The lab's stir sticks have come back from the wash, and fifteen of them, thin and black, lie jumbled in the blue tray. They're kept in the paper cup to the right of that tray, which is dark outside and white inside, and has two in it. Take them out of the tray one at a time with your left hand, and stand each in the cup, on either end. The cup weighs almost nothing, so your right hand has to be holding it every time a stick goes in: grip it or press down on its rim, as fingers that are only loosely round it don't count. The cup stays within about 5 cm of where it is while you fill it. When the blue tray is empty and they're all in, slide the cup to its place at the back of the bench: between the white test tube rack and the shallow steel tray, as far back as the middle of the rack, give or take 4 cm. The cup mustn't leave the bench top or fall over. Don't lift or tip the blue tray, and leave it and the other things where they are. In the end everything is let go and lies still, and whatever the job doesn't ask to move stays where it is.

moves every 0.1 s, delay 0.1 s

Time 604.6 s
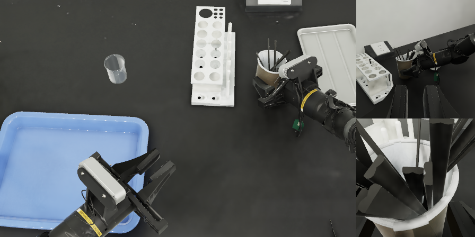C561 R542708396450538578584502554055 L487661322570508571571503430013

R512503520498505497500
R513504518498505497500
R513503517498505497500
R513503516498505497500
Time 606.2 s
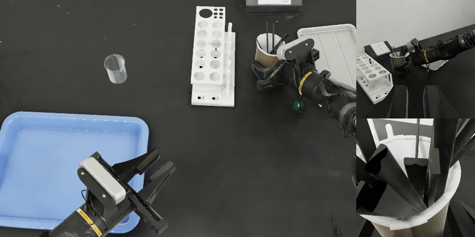C561 R543708407449538577584502554055 L487661322570508571571503430013

R513503504499506497500
R512503503499505497500
R509503502499504498500
R507503501499503498500
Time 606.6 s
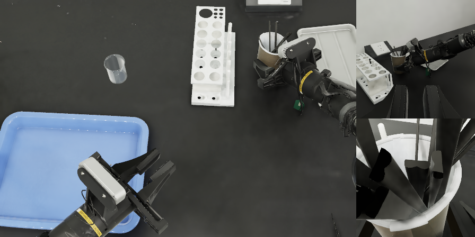C561 R544709408452539579586502551055 L487661322570508571571503430013

R506502501
R505502500
R504502500
R503502500
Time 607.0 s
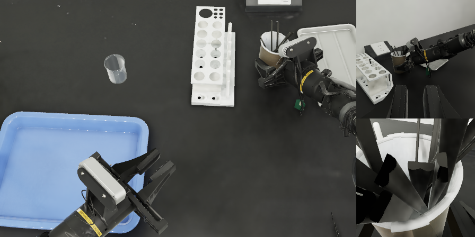C561 R545709408454540579587501550055 L487661322570508571571503430013

R502502500
R502502499
R502502499
hold
hold
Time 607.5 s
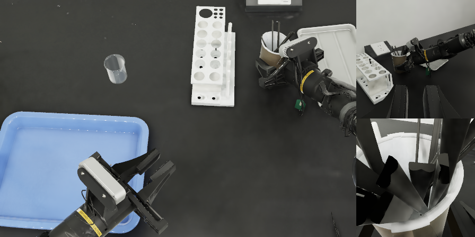C561 R546709408454540580587501549055 L487661322570508571571503430013

hold
hold
R500501500500500500528
R500501500500500500528
R497497501501499501516
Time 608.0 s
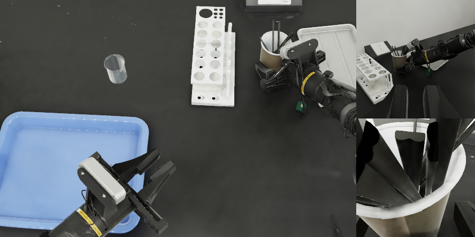C561 R548712408457543579588501548073 L487661322570508571571503430013

R489484502504497502500
R488484502503497503500
R489485502503497503500
R489486502503497503500
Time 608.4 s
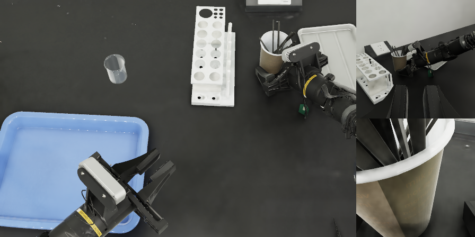C561 R549713408458544579588500547082 L487661322570508571571503430013

R494486496503498501500
R500488491
R509484480
R515482472
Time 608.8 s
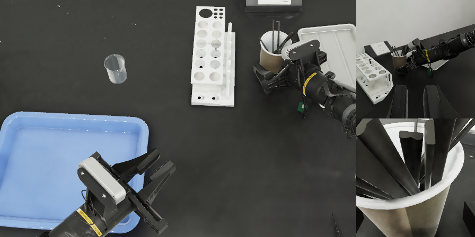C561 R547709405455541579587500549082 L487661322570508571571503430013

R523475465
R529470462
R528468464
R524470467
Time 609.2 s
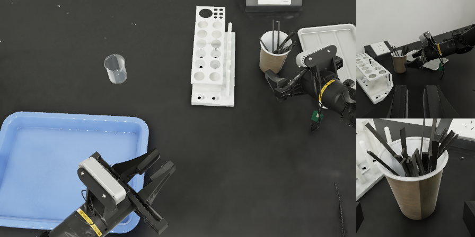C561 R554698394456540580588500548082 L487661322570508571571503430013

R515484478
R507498488
R503507494497499501500
R502511496497500501500
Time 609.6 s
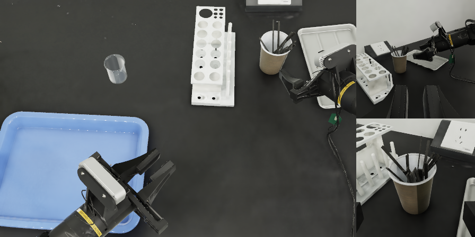C561 R557691389455539580587498549082 L487661322570508571571503430013

R503510497497500501500
R503510497
R503508498
R502508499
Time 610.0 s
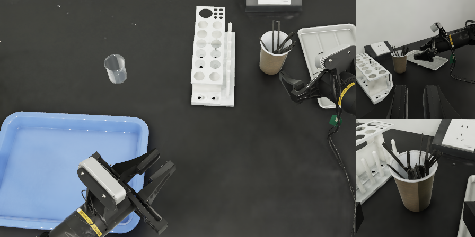C561 R557692389455540580587500549082 L487661322570508571571503430013

R501506499
R500505499
R500504500
hold
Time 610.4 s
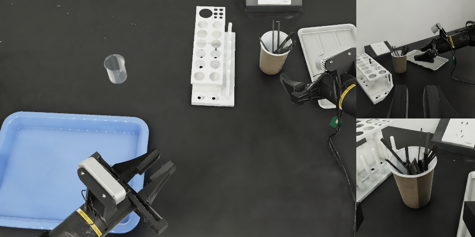C561 R558693388455540580587500549082 L487661322570508571571503430013

hold
hold
hold
hold
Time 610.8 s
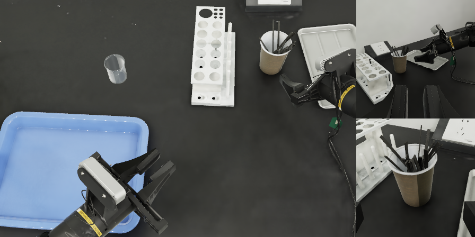C561 R558694388455541579587501549082 L487661322570508571571503430013

hold
hold
hold
hold
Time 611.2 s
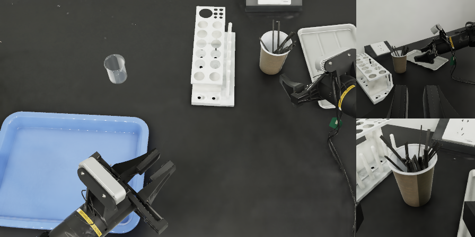C561 R558694388455541579587501549082 L487661322570508571571503430013

hold
hold
hold
hold
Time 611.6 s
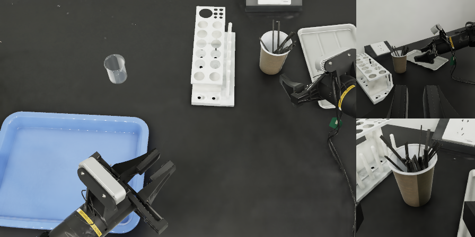C561 R558694388455541579587501549082 L487661322570508571571503430013

hold
hold
hold
hold
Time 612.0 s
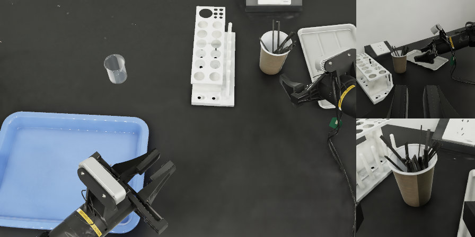C561 R558694388455541579587501549082 L487661322570508571571503430013

done
